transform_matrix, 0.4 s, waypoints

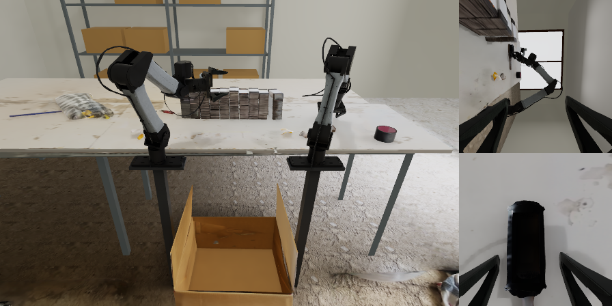R 441 -495 30, 48 -1 -87, -4 -100 -1, 89. L 251 51 249, 32 -95 -1, 2 -1 100, 89. Camera -908 30 560, 87 0 -49, 0 -100 0
right matrix: 0.874 -0.040 0.484 0.441 -0.039 -0.999 -0.012 -0.495 0.485 -0.008 -0.875 0.030; gripper: 0.089
left matrix: 0.946 0.021 0.324 0.251 0.324 -0.008 -0.946 0.051 -0.017 1.000 -0.014 0.249; gripper: 0.089

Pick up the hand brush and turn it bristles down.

right matrix: 0.872 -0.051 0.487 0.450 -0.046 -0.999 -0.021 -0.493 0.487 -0.004 -0.873 0.020; gripper: 0.088
left matrix: 0.946 0.020 0.324 0.251 0.324 -0.007 -0.946 0.051 -0.017 1.000 -0.013 0.249; gripper: 0.088
